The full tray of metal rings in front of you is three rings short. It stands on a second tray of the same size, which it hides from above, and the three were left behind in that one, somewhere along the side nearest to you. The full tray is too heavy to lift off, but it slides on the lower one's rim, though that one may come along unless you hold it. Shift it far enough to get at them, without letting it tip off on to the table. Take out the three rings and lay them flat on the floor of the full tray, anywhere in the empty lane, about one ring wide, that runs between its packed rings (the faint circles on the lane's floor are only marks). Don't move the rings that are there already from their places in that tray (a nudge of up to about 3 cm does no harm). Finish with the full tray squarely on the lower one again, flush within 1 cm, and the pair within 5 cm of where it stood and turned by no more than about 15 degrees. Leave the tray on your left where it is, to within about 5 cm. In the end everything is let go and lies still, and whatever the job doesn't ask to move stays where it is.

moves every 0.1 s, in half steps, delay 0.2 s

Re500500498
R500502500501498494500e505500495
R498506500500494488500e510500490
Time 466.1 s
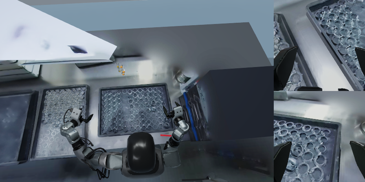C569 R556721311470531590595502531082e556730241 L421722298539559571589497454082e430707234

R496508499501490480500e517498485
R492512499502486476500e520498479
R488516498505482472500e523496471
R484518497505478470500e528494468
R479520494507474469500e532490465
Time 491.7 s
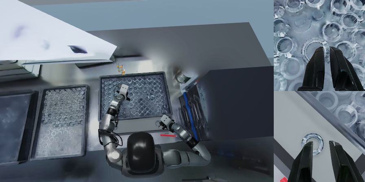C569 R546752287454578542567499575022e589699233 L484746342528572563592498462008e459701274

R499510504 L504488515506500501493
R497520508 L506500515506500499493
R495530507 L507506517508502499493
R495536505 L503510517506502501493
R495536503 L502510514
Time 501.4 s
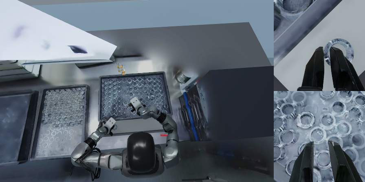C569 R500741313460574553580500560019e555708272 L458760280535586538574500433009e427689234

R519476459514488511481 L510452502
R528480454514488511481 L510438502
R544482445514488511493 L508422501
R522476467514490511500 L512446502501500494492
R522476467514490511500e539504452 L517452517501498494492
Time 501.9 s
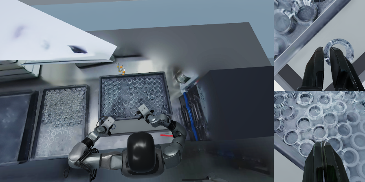C569 R511740302453569555577501564000e569712261 L457748280534586538574501433009e428679234

R531480461514490511500 L519450530499496494492
R551484450516490511500 L517438541501494496492
R525478470517492509500 L512458524
R522472475520492512500 L514478537
R530478465518490511500 L519490556498496498492
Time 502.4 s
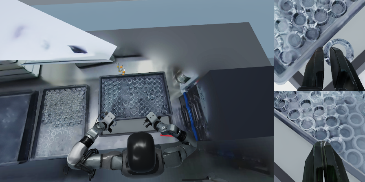C569 R521740292447564556574501567000e581710245 L461738286536584540575500434009e429679236

R552484454519490509500 L522492575500494500492
R524472476519490509500 L492498547498492510492
R518474477523490510500e515448434 L495508542495492507492
R525486462520488512500e505444424 L505508554497492504492
R538498442518488511500 L520500574500492500492
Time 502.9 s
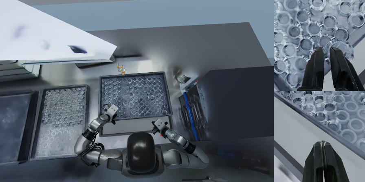C569 R529739284441556559571501570000e587701225 L466736298536584540576498435009e431693247

R521504449521490510500 L512506573497490504492
R503520446517492505500 L514504575499492504492
R493536436510492504500 L511504577499492504492
R489530447502492502500 L506504550
R484540453499494504500 L508506550
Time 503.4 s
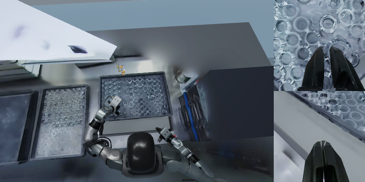C569 R535743271437548561569498572000e585695210 L472736314535584542579498438009e438697260

R479550454 L512506559502496500492
R478560448 L524502571506496499492
R475556457 L512510561504494501492
R472550473 L506510550
R473542481 L507506540
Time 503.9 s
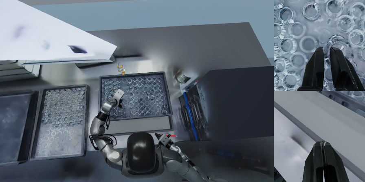C569 R534753264436547561568497573000e581700205 L475740326533584542581497441009e447696269

R477536482496496501500 L506502534
R481526481 L508498526
R480518486495496503500 L506496523
R477512492495498505500 L508494522
R476510496495498505500 L510492524
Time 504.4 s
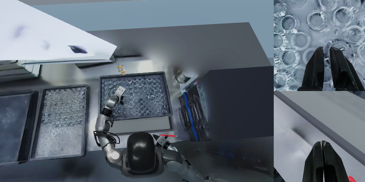C569 R531760264436547561567496574000e578706205 L476743331532585542582497443009e453696273

R479512494495498503500 L508494522
R479512494 L508494522
R479510492 L507492519
R482506489495498503500 L506488515
R484504487495498503500 L504486511
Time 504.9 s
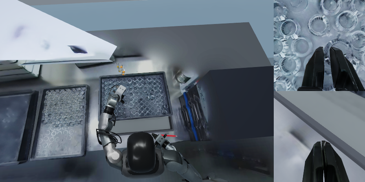C569 R529762266436546561567496574000e577708206 L477745334533584542582497443009e457696274

R486502485495498503500 L507484509506504501492
R486502487495498503500 L507484507506504501492
R486502487495498503500 L509484508
R486502487495498503500 L507486507
R486500487497496504500 L505488507
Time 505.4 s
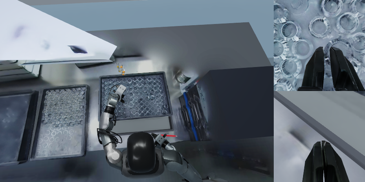C569 R529762266436547561568497574000e577709206 L477745335533584543581498442009e458696275

R484498487497496504500 L505488507
R484498487497496504500 L505488507
R486498487 L505488507
R484498487497498504500 L507488507
R484498487497498504500 L507488505
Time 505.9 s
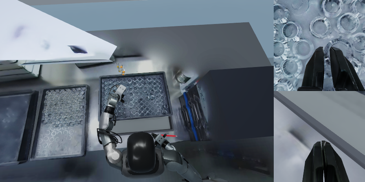C569 R529762266436547561567496574000e577709207 L477745335532584543582498443009e458696275

R484498487497498506500 L507488505
R484498487497496506500 L507488505
R484498487497498506500 L505488505
R486500485495498503500 L505488505
R486500485495498503500 L505488505
R486500485495496503500 L507500507
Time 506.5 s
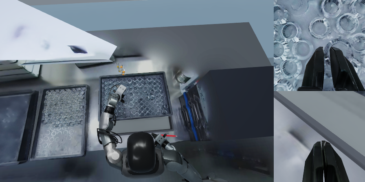C569 R529762266436547561567496574000e577709207 L477745335533584543582498442009e458696275

R484498487497496506500 L507512509
R484498487497498506500 L505522509
R484498487497498506500 L503526509
R486500487 L503522509
R486500487495498503500 L503518507
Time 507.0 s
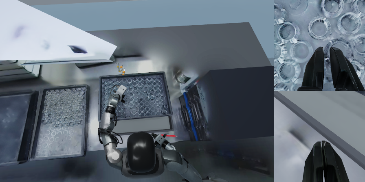C569 R529762266436547561567496574000e577709207 L478749336533584544582498442009e460698275

R486500487 L501514506
R486500487495498503500 L503510507
R484498487497496506500 L505504505502502500514
R484498487497496506500 L501498504502502500511
R484498487497498506500 L503494505502502500508
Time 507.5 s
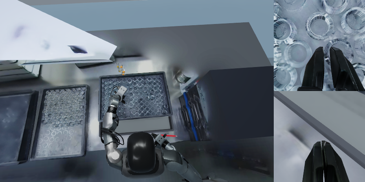C569 R529762266436548560567496574000e577709207 L478753336533584544582498443010e462699275

R486500487 L502496502
R486500487 L504496503
R486500485497498504500 L506494503
R484498487497498506500 L502466502
R484498487497498506500 L502436500
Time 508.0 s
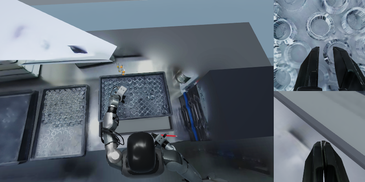C569 R529762266436547561567496574000e577709207 L478753336533583544582498442019e461699275

R486500487495498505500 L506412489503514496500
R486500487495498503500 L520408477506526491500
R486500487495498503500 L530432452506536487500
R486500487495498503500 L546452435507544483500
R484498487497498506500 L547472449507534485500
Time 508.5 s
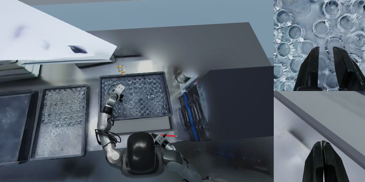C569 R529762266436548561567496574000e577709207 L476740334536583543577499437019e454695273

R484498487497498506500 L543480449506532487507
R484498487497498506500 L547484441509536483507
R486498487497498506500 L532486453506528487500
R486500487497498504500 L539482450509532485500
R486500487497498504500 L543484440509536483500e475516467
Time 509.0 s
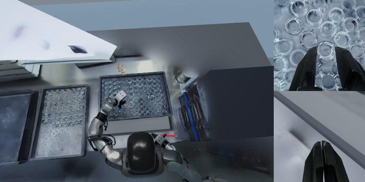C569 R529762266436547561567496574000e577709207 L481738320553578534558495419025e443696265

R486500487497498504500 L533486451508528487500e478516472
R486500487495498505500 L534480453513530486500
R486500485495498505500 L531480447513534486500
R486500485495498505500 L524486455510528490500
R486500487 L530484452510530488500
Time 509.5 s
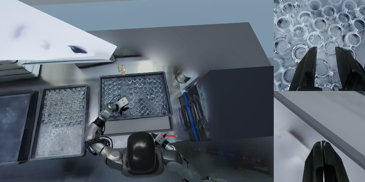C569 R529762266436547561567496574000e577709207 L487738307567571523538494408025e438699259

R486500487 L527486448510532488500
R486500487 L520490453508526489500
R486500487 L523492461510524490500
R486500487 L520498465508522491500
R488500490 L518500467508522491500
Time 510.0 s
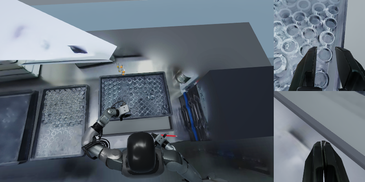C569 R529762266436547560567497574000e577709206 L492737297575565512519496402025e434699254

R491498492 L515500472507518493500
R495498495 L510500479505512497500
R496498497 L504506487502508498500
L501510492
L501514496500504498500
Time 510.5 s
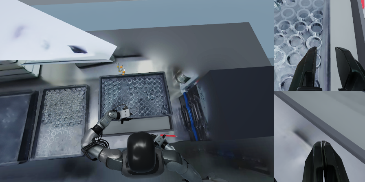C569 R528762265435547560567498574000e577709206 L494738292579561505507499400025e434701252

L503514496
L503516496
L503514496500504498500
L502508498
hold
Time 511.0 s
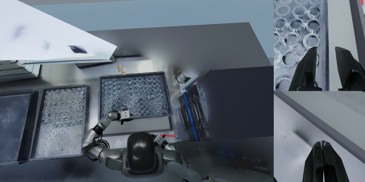C569 R528762265435547559567499574000e577709206 L494741291579561504506499400025e434702252

hold
hold
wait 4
R499500504 L512514500
R499500508 L524530502
R496500511500498498500 L530542501
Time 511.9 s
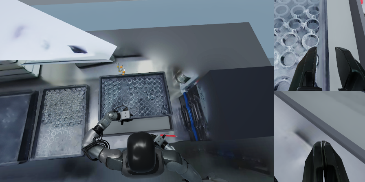C569 R527762264435547559567499574000e577709206 L495742290580560503504499400025e435704252

R496500513 L524544502
R496500511 L520538501502498502500
R498500510 L516532503
R498500510 L508520501502498502475
R498500510 L502510500500498502475
